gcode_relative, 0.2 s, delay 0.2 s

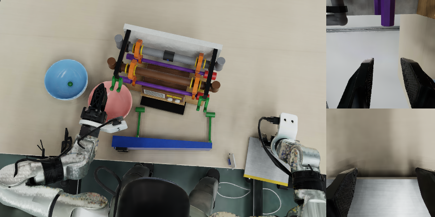R 270 -315 13, 36 -2 -93, -7 -100 0, 66. L 316 190 151, 99 -11 -2, -2 2 -100, 31. Camera 77 -5 940, 26 3 -97, 13 -99 0

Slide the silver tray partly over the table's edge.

T1 G91 G1 X-0.7 Y-0.2 Z0.1 A0.0 B0.0 C0.0 S66.2
T2 G91 G1 X0.0 Y0.0 Z0.0 A0.0 B0.0 C0.0 S31.5
